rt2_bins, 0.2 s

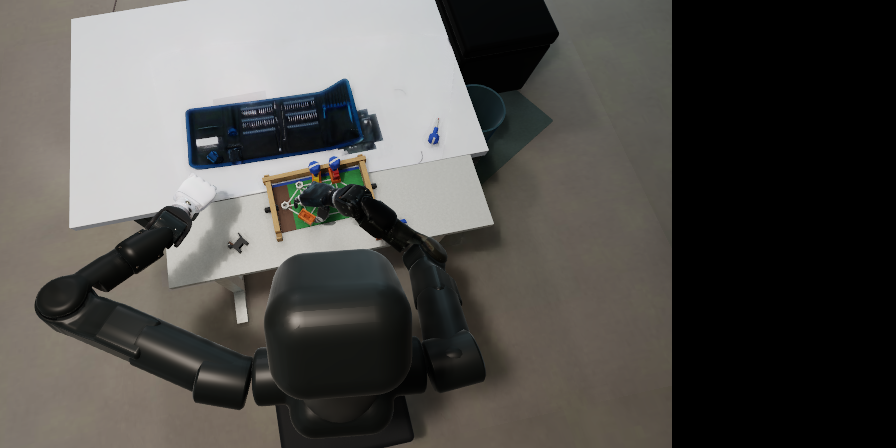R 421 58 54, -34 37 -86, 65 76 7, 63, tips -34 77 169, -36 156 179, -33 94 115, -52 95 113, -70 99 108. L 440 331 151, 15 23 -96, 84 -54 0, 52, tips 3 83 166, 5 154 179, 14 99 112, 32 102 111, 50 107 111. Camera 25 -5 1151, 31 -2 -95, -8 -100 -1

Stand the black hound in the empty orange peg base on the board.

0 128 128 128 128 128 128 51 128 128 128 128 128 128 128 128 128 128 128 128 128 128 128 128 128 128 128 128 128 86 128 128 128 128 128 128 128 128 128 128 128 128 128 128 128
